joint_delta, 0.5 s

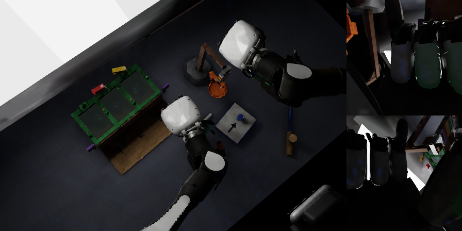R joints 6 -58 46 -55 -64 -25, 450 -204 227, 0 0 -100, -100 -1 0, 70, tips 26 122 72, 30 27 78, 19 75 5, 35 73 -7, 50 72 -24. L joints 29 -90 62 97 61 -59, 444 -36 52, 13 -73 -67, 99 13 6, 50, tips 37 -116 67, 38 -41 71, 19 -76 8, 34 -74 -5, 46 -74 -24. Camera 274 178 1218, 17 -14 -97, -62 -78 0

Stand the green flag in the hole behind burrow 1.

R500500500500500500505i500500500 L517490505517506483506t500500500i500500500
